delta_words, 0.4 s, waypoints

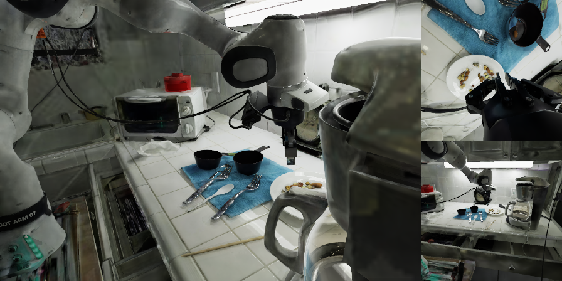R 192 294 590, 14 98 17, 22 -20 96, 22. Camera 374, -3 36 93, 100 7 0

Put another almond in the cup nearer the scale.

R right 51 down 12 near 29 tipaway 3 cw 5 close 1
